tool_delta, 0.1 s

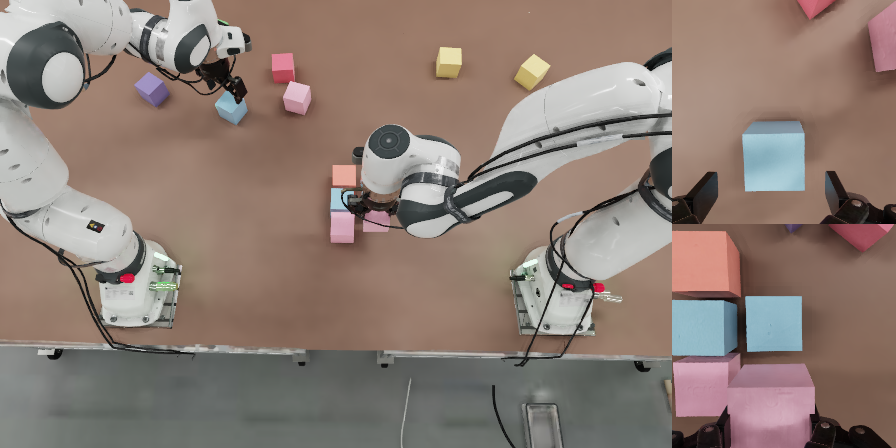R 91 1038 416, 0 100 1, 100 0 -1, 55. L -312 1064 785, 0 100 0, 85 0 -53, 86. Camera 1156, -1 94 35, 100 1 0

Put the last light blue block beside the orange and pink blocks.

R500497529500499500485 L500498528500500498499
